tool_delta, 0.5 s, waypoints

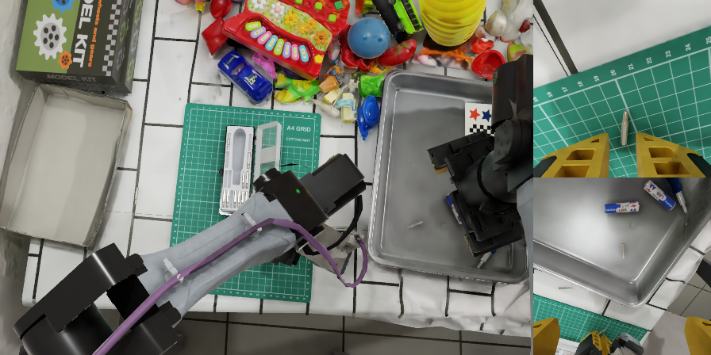R 238 669 118, -1 100 -1, 34 -1 -94, 78. L 26 828 96, 1 100 1, -39 1 -92, 13. Camera 849, 0 98 22, 100 0 0

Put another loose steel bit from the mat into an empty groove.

R500500500500500500501 L499503510497499500501
